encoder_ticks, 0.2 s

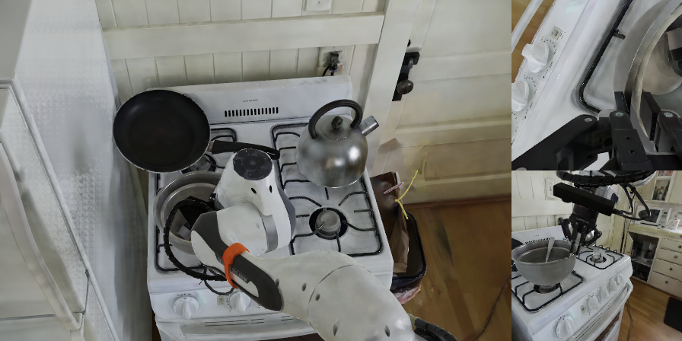R joints 31 -2 -28 -120 6 133 78, 604 47 150, 25 10 -96, 95 18 27, 17. Camera -37 252 1220, 57 -25 -78, -41 -91 0
2396,2030,1735,684,2112,3561,2932,17

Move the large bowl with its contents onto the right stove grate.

2394,2067,1733,712,2131,3551,2913,17
